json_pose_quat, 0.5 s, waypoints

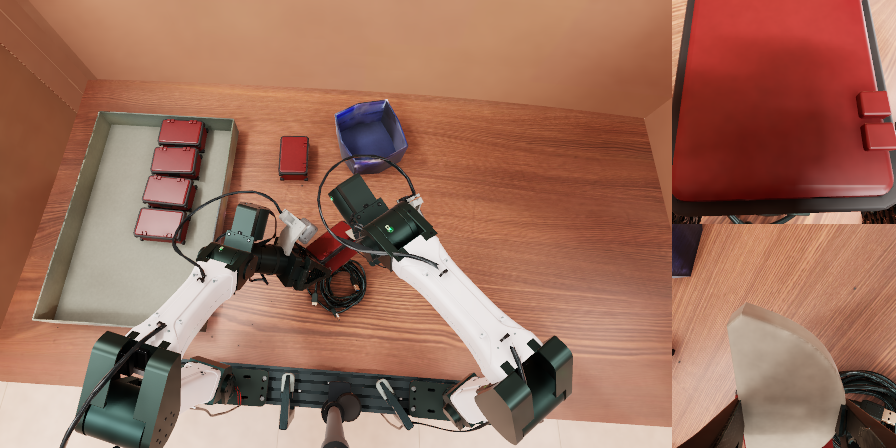R 314 -44 174, 36 -3 -93, -81 -51 -30, 45. L 253 63 107, 10 -80 -59, -58 -53 62, 72. Camera 74 20 893, 33 1 -94, 7 -100 1
{"right": {"position": [0.314, -0.044, 0.174], "rotation": [0.079, -0.853, 0.489, -0.165], "gripper": 0.045}, "left": {"position": [0.253, 0.063, 0.107], "rotation": [0.415, 0.856, -0.251, 0.180], "gripper": 0.072}}

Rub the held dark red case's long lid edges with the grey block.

{"right": {"position": [0.259, 0.018, 0.170], "rotation": [0.095, -0.900, 0.399, -0.146], "gripper": 0.000}, "left": {"position": [0.251, 0.061, 0.111], "rotation": [0.435, 0.864, -0.200, 0.157], "gripper": 0.031}}
